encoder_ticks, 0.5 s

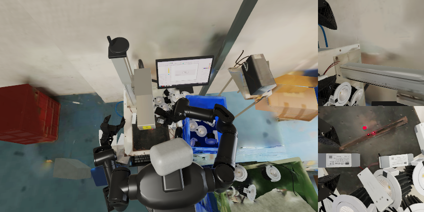R joints 105 -152 -89 -97 -84 63 -13, 418 -13 33, 14 28 -95, 89 -45 0, 56. L joints 18 11 24 -131 11 43 -28, 470 333 154, 91 -21 -36, -22 -97 2, 92. Camera 60 35 1281, 37 -2 -93, -9 -100 -2
3242,324,1030,946,1091,2759,1903,56,2257,2173,2323,554,2174,2535,1727,92

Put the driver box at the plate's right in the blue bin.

3246,318,1039,957,1111,2748,1923,12,2270,2178,2164,425,2185,2801,1954,71
